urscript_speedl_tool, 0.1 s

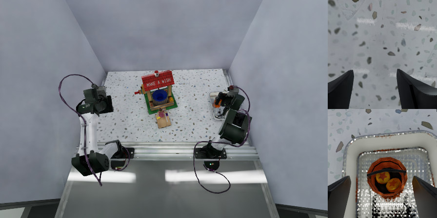R 385 833 579, 0 32 95, 100 8 -3, 73. L -396 731 448, -9 76 65, 99 1 13, 49. Camera 932, -4 86 51, 100 5 0

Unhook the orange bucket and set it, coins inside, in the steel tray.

speedl(in_tool([0.027, -0.065, -0.081, -0.13, -0.61, 0.06]), a=5) # right
rq_move(37) # right
speedl(in_tool([0.000, 0.000, 0.000, 0.00, 0.00, 0.00]), a=5) # left
rq_move(107) # left
